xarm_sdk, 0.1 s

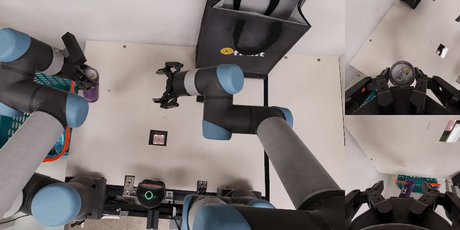R 387 31 210, 12 71 -70, -99 4 -12, 85. L 402 253 229, 13 -32 -94, -84 -54 7, 53. Camera 112 -39 1019, 22 2 -98, 7 -100 0
right.set_servo_cartesian([387.2, 31.1, 209.9, -170.0, 45.1, -85.2])
right.set_gripper_position(850)
left.set_servo_cartesian([402.0, 252.6, 228.9, 175.9, -20.1, -55.8])
left.set_gripper_position(532)

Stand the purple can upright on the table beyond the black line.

right.set_servo_cartesian([389.5, 33.1, 195.4, -177.4, 54.1, -96.5])
left.set_servo_cartesian([400.1, 156.1, 214.0, 174.7, -29.0, -79.2])
left.set_gripper_position(132)
